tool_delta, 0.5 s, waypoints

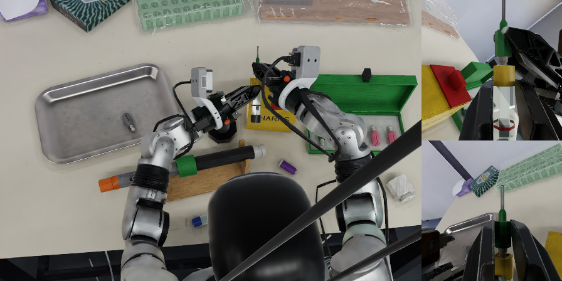R 92 697 546, -56 19 81, 74 55 38, 13. L 83 722 513, 84 -6 54, 31 -78 -55, 18. Camera 908, 0 87 48, 100 0 0

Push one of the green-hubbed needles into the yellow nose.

R491499494501499501487 L500500500500500500482
